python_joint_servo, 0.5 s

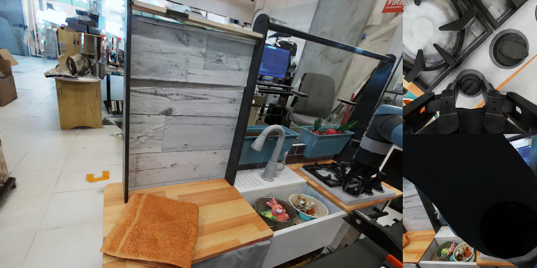R joints -219 -36 94 -148 -90 6, 594 -304 147, 0 0 -100, -71 -71 0, 35. Camera 268 480 504, 84 -39 -37, -36 -92 15
arm.servo_j([-3.815, -0.630, 1.634, -2.578, -1.575, 0.112])
arm.gripper.move(0.035)

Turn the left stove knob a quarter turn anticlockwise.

arm.servo_j([-3.817, -0.633, 1.643, -2.584, -1.573, -0.131])
